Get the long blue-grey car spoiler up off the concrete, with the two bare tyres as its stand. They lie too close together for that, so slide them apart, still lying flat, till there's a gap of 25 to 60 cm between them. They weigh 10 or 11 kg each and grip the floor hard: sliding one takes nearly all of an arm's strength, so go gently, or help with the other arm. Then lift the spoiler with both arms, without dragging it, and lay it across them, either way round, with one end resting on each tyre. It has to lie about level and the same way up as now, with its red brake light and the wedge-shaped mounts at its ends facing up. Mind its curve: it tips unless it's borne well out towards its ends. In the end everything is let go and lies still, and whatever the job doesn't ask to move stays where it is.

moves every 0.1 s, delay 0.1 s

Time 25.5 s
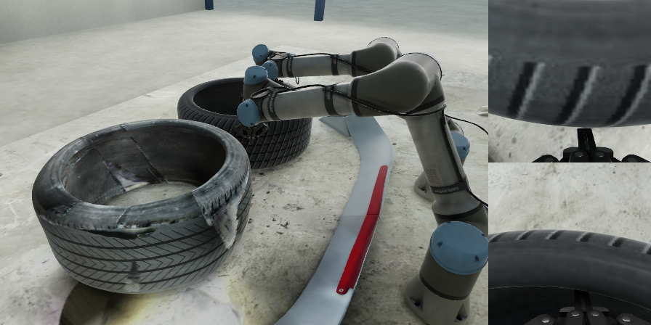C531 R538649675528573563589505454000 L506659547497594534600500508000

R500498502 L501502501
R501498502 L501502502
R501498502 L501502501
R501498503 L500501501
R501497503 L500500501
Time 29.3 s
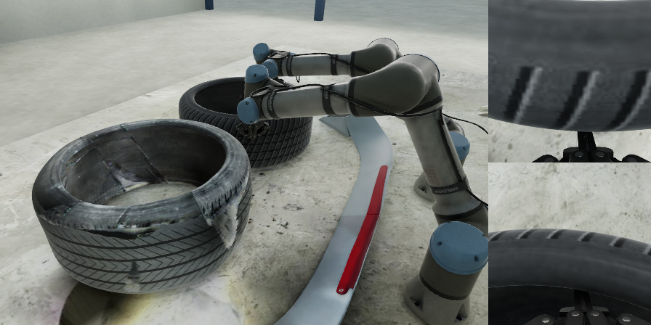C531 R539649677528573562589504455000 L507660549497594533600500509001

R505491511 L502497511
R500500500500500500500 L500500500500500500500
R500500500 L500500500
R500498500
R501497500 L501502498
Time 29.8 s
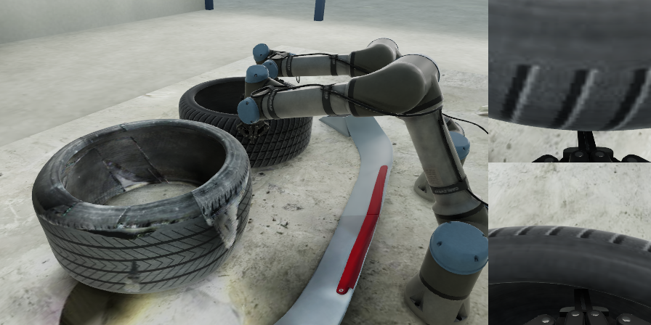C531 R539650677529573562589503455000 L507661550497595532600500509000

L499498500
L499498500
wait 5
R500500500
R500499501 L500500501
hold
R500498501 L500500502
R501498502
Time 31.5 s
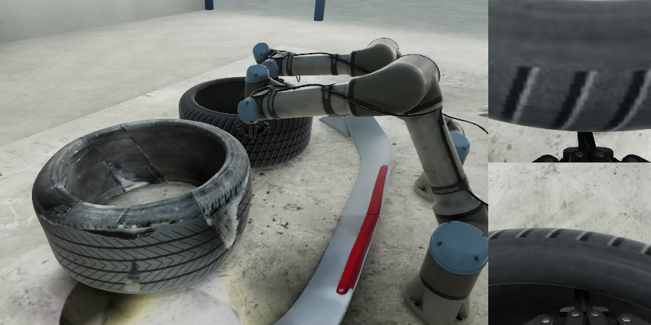C531 R539649677529573561589503455000 L507660550497595533600500509000

R502495504 L501501502
R502495504 L501500502
R502494505 L501500503
R502493505 L501500503
R502493505 L501500503
R502493505 L501500503
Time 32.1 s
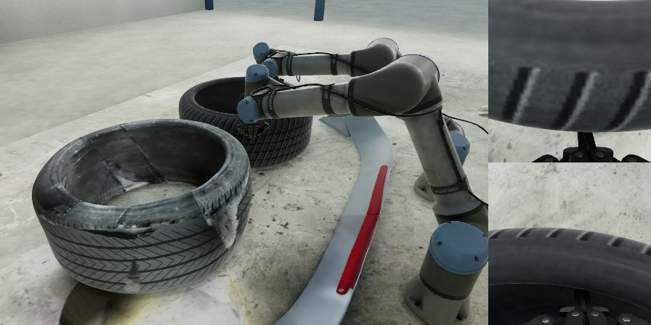C531 R539649677529574561589502455000 L507660550497595532600500509000

R502493505 L501500503
R502494505 L501500503
R502494505 L501500503
R502493505 L501500503
R502493505 L501500503
R502493505 L501500503
R502494505 L501499503
R502494506 L502499504
R503494506 L502499504
R503494506 L502499504
R503494506 L502498504
R503494506 L502498505
R503494507 L502498505
R503494507 L502498505
R503494507 L502498505
R503494507 L502498505
R503494506 L502498505
R503494506 L502498505
R503494506 L502498505
R503494506 L502498505
R503494506 L502498505
R503494506 L502498505
R503494507 L502497505
R503494507 L502497505
R503494507 L502496505
R503493507 L502496505
R504493507 L502496506
R504493507 L502496506
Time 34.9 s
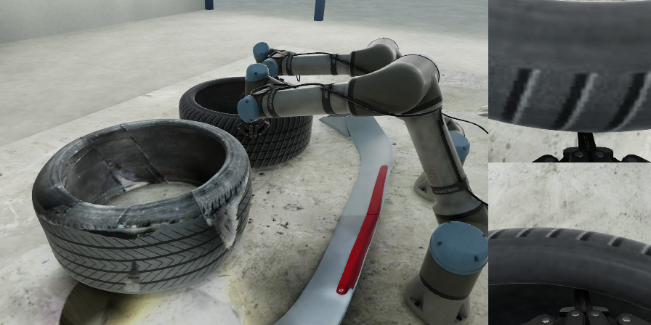C531 R540649677529574561589502455000 L507659550498595531600499509000

R500500500500500500500 L500500500500500500500
hold
R500499499 L501500495
L499502491
L499502492
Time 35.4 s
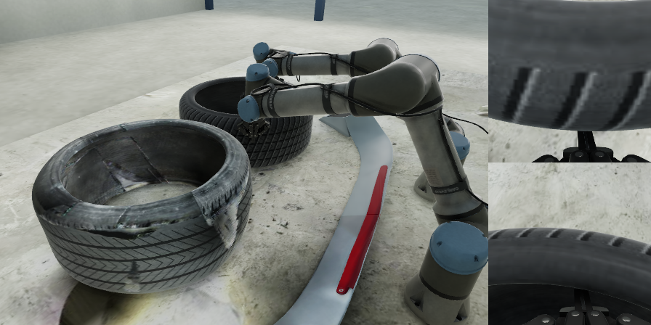C531 R540649677529574561589502455000 L508659550498595531600500509000

L499502497
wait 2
L500501502
R500500501 L500501503
L500502504
R500499501 L501503503
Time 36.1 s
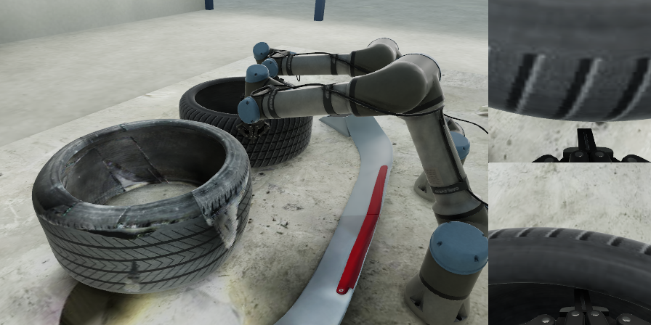C531 R540649677529574561589502455000 L507660549497595532600500509000

L501504503
L500503503
L500503503
R500499502 L500502503
R501498502 L501502502
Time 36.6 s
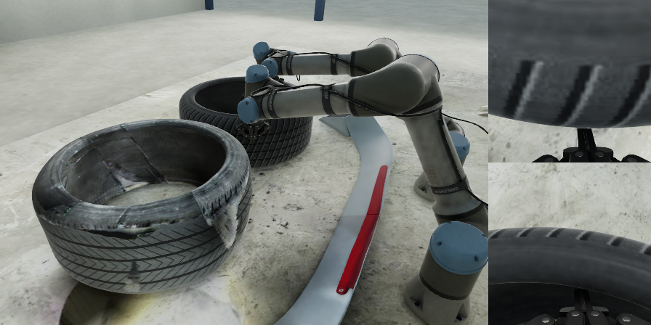C531 R540649677529574561589502455000 L507660550497595532600500509000

R501498502 L500502502
R501498503 L500502502
R501497503 L500502502
R501497503 L501501502
R502497503 L501501502
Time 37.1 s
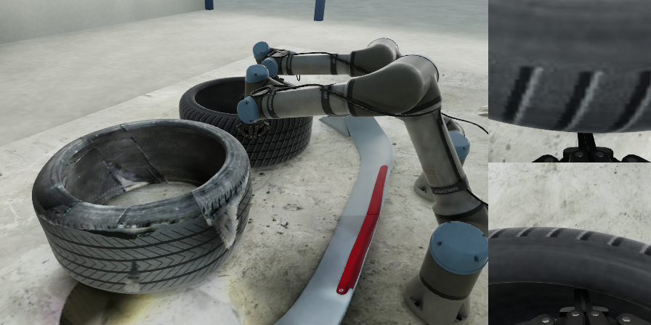C531 R539648677529574561589502455000 L507660550497595532600500509000

R502496504 L501501502
R502496504 L501500503
R502495504 L501500503
R502495504 L501499504
R502495505 L501499504
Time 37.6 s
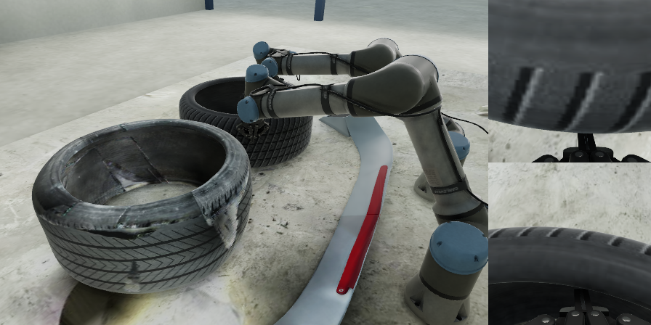C531 R539648677529574560590502456000 L507660550498595531600500510000

R502494505 L501498504
R502494505 L501498505
R502494505 L501498505
R502494505 L501498505
R502494505 L501498505
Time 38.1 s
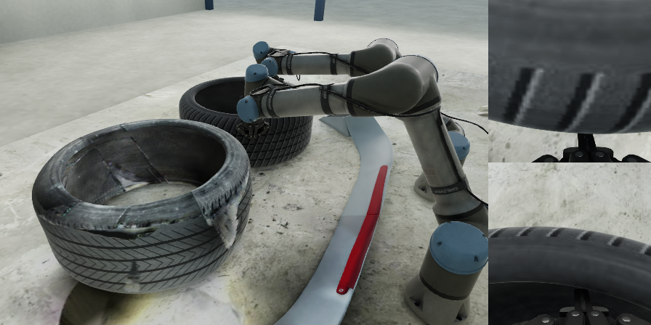C531 R539648677529574560590501456000 L507660550498595530600499510001

R502494505 L501498505
R502494505 L501498505
R502494505 L501498505
R502494505 L501498505
R502494505 L501498505
R503493507 L501498506
R504493507 L501497506
R504493508 L501497506
R504492507 L501497505
R505492508 L501495508
R505492508 L501496508
R506492509 L502497507
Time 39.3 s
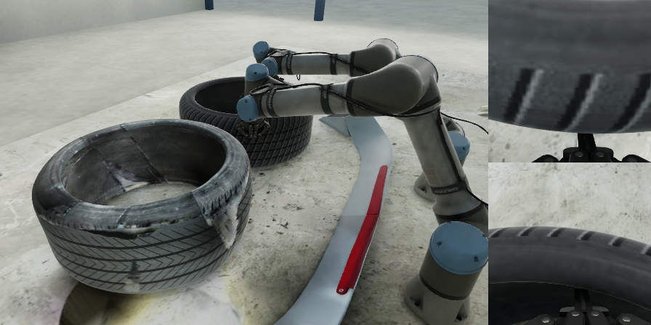C531 R539649677529575560590501456000 L507660550498595530600499510001

R506492509 L501495510
R506492510 L502496510
R505492510 L502498507
R505492510 L501496511
R505492510 L502499508
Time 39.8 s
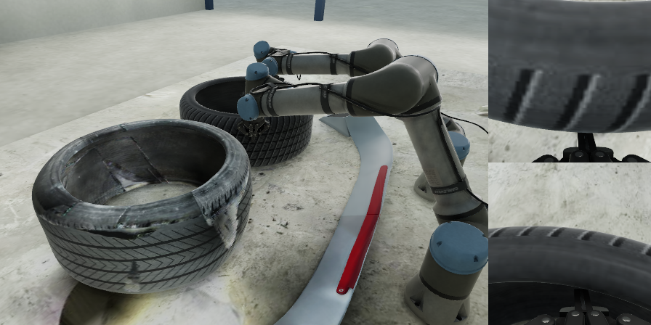C531 R540649678529575560590501456000 L508660551498595530600499510001

R506492510 L501497510
R506492510 L502499508
R506492511 L502498511
R505492510 L502499507
R505492510 L501498511
